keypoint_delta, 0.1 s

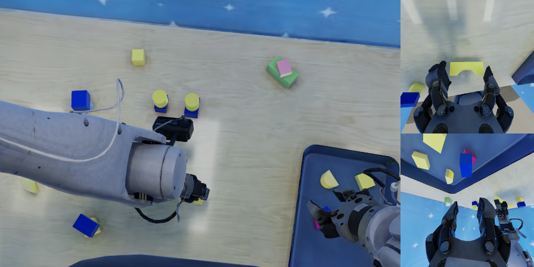R 221 897 86, -27 91 33, -77 0 -64, 45. L -32 975 118, 17 99 0, 98 -17 -14, 79. Camera 1020, 0 97 23, 100 0 0

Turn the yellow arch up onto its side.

R500500500503500503496500497 L490506478494492543540486563
